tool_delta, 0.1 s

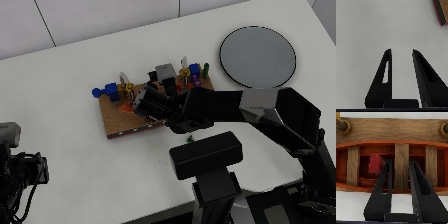R -8 814 449, -21 70 68, 96 1 29, 22. L -286 717 259, -3 71 70, 100 0 5, 29. Camera 902, 0 89 45, 100 0 0

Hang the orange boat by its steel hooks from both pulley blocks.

R500500494500499500499 L500500500500500500501
